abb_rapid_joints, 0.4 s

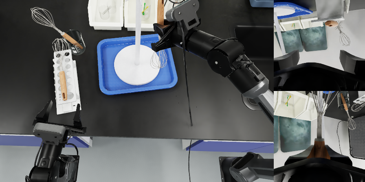R joints 36 90 -89 7 29 -3, 370 -12 341, 72 58 -39, -61 79 5, 21. L joints -3 1 0 -3 12 9, 183 297 160, 99 -10 -4, 10 99 12, 86. Camera -39 55 807, 40 0 -92, 1 -100 1
T_ROB_R: MoveAbsJ [36.5,90.3,-89.3,7.4,29.5,-2.9], vmax, fine, tool0;
T_ROB_R: g_MoveTo 21.2;
T_ROB_L: MoveAbsJ [-2.6,0.6,0.4,-2.8,11.9,8.8], vmax, fine, tool0;
T_ROB_L: g_MoveTo 85.6;

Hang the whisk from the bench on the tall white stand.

T_ROB_R: MoveAbsJ [36.7,91.0,-89.8,7.2,29.6,-2.7], vmax, fine, tool0;
T_ROB_R: g_MoveTo 0.0;
